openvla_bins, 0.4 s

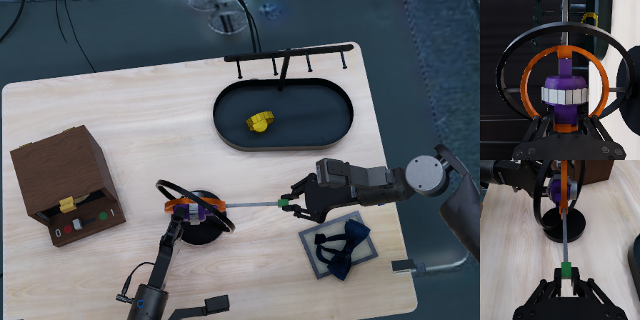R 88 80 1037, -86 19 47, -5 -95 30, 13. L -109 102 1031, 30 -92 27, -1 28 96, 26. Camera 1121, 0 -30 -95

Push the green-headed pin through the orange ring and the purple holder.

128 128 128 128 128 128 0 128 122 129 128 128 128 0
